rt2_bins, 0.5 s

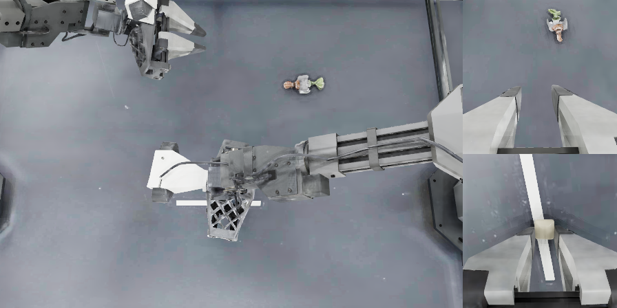R 8 -12 19, 1 5 -100, 99 -15 0, 15. L 261 36 105, 1 -90 -44, -100 -1 -1, 24. Camera -141 -7 810, 28 -2 -96, 0 -100 2

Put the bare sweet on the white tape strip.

0 128 128 125 128 128 128 209 128 128 128 128 128 128 158
